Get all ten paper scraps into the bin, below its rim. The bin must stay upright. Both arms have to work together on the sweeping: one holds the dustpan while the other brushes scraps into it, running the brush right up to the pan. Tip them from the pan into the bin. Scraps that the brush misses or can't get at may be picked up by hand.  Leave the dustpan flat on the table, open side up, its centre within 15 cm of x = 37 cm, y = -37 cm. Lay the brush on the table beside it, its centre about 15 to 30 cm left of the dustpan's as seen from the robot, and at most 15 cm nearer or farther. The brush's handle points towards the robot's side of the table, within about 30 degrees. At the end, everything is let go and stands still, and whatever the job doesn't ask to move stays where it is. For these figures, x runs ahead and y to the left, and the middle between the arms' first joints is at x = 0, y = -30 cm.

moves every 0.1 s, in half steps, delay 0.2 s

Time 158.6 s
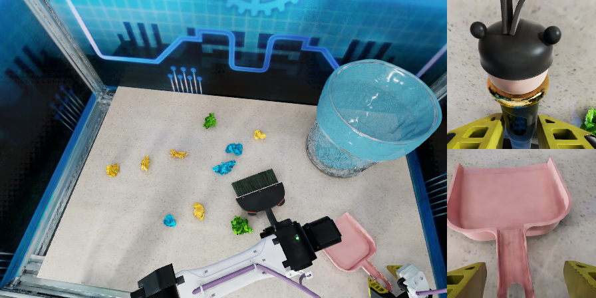C562 R602678250466564569589499545058 L539676276506595532408517466023

R487512494 L502492502
R489510495 L502492502
R495506497 L502492500
L502492500
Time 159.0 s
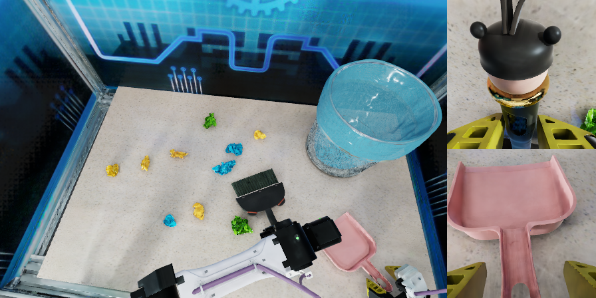C562 R602678250466564569589499545058 L539676276506595532408517466023

L502492500
L502492502
L502492502
L502494500
L502494500
L502494502
L502494502
hold
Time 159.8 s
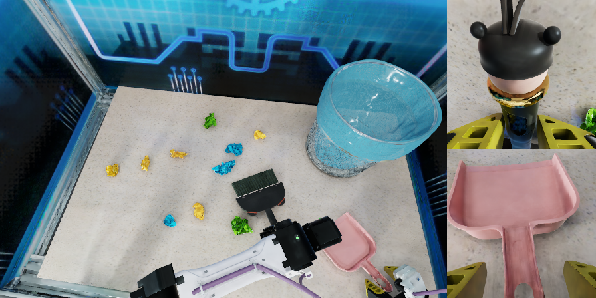C562 R601679250466564569589500545058 L539675276506595532408517466023

hold
hold
R500500500498500500460
R500500498498500500460
